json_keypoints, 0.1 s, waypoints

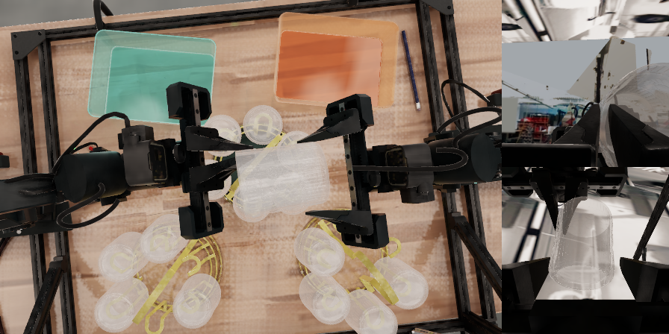R -2 -63 385, 0 89 46, -100 0 0, 79. L 34 10 396, 0 -85 53, -100 0 0, 6. Camera 0 9 799, 4 -1 -100, -11 -99 1
{"right": {"points": [-2.3, -169.7, 329.5, 47.3, -63.5, 385.2, -51.6, -63.4, 385.3]}, "left": {"points": [34.1, 111.5, 332.5, 20.9, 9.9, 396.2, 46.5, 9.9, 396.3]}}

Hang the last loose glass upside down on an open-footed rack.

{"right": {"points": [-1.9, -170.0, 332.2, 36.5, -63.4, 387.3, -40.8, -63.5, 387.2]}, "left": {"points": [35.1, 111.5, 332.7, 24.3, 9.8, 396.3, 44.3, 9.7, 396.4]}}
